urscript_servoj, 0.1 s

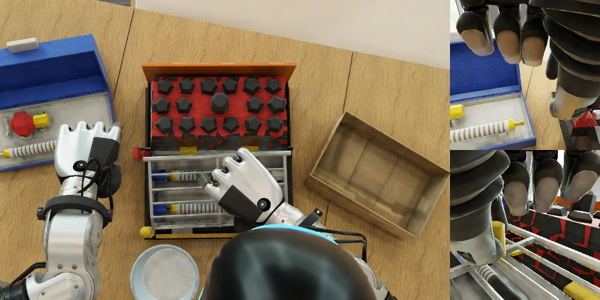R joints -36 -57 31 -29 -63 -12 16, 219 22 124, 16 33 -93, -52 -78 -36, 17, tips -10 -91 134, -11 -119 136, 0 -89 87, 13 -92 84, 29 -94 79. L joints -23 32 -35 -40 72 64 -35, 236 168 144, 10 -11 -99, 98 19 8, 30, tips -8 84 143, -10 126 145, 3 86 87, 16 91 87, 32 92 84. Camera 149 27 879, 16 0 -99, 18 -98 3
servoj([-0.6272, -0.9871, 0.5373, -0.5091, -1.0923, -0.2092, 0.2819]) # right
rq_move(205) # right
set_thumb([-0.010, -0.091, 0.134]) # right
set_index([-0.011, -0.119, 0.136]) # right
set_middle([0.000, -0.089, 0.087]) # right
set_ring([0.013, -0.092, 0.084]) # right
set_little([0.029, -0.094, 0.079]) # right
servoj([-0.4052, 0.5554, -0.6134, -0.7020, 1.2591, 1.1104, -0.6059]) # left
rq_move(170) # left
set_thumb([-0.008, 0.084, 0.143]) # left
set_index([-0.010, 0.126, 0.145]) # left
set_middle([0.003, 0.086, 0.087]) # left
set_ring([0.016, 0.091, 0.087]) # left
set_little([0.032, 0.092, 0.084]) # left

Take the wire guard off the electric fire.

servoj([-0.6485, -0.9940, 0.5101, -0.5644, -1.0637, -0.1934, 0.3312]) # right
rq_move(255) # right
set_thumb([-0.010, -0.090, 0.134]) # right
servoj([-0.3594, 0.6226, -0.5253, -0.7749, 1.1881, 1.0837, -0.6054]) # left
rq_move(157) # left
set_thumb([-0.008, 0.084, 0.142]) # left
set_index([-0.010, 0.125, 0.145]) # left
